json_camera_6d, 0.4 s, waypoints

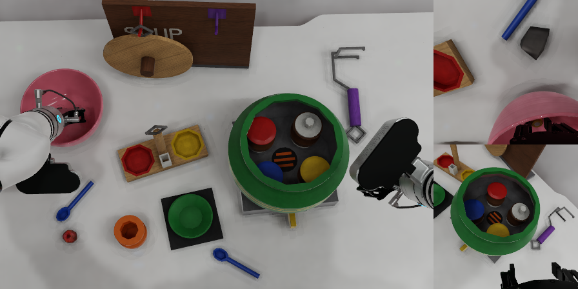R 249 34 902, -14 -10 99, 62 -79 1, 61. L -280 -60 1087, -1 -18 98, -100 2 -1, 27. Camera 1040, 0 -31 -95
{"right": {"position": [0.249, 0.034, 0.902], "rotation": [-0.774, -0.609, -0.172, 0.617, -0.787, 0.009], "gripper": 0.061}, "left": {"position": [-0.280, -0.060, 1.087], "rotation": [0.021, 0.984, 0.177, -1.000, 0.023, -0.010], "gripper": 0.027}}

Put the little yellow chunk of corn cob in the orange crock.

{"right": {"position": [0.249, 0.034, 0.902], "rotation": [-0.775, -0.608, -0.173, 0.616, -0.787, 0.009], "gripper": 0.062}, "left": {"position": [-0.280, -0.060, 1.087], "rotation": [0.017, 0.984, 0.177, -1.000, 0.019, -0.008], "gripper": 0.009}}
